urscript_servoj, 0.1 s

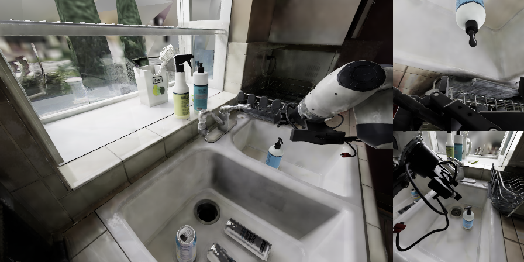R joints -36 -25 23 -157 -59 155 95, 445 -165 84, 36 -60 -72, 85 53 -2, 87. Camera 343 493 400, 58 -62 -52, -73 -69 0
servoj([-0.6336, -0.4397, 0.4012, -2.7463, -1.0298, 2.6989, 1.6630])
rq_move(1)

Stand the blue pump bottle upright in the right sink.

servoj([-0.6235, -0.4367, 0.3985, -2.7443, -0.9978, 2.6755, 1.6212])
rq_move(0)
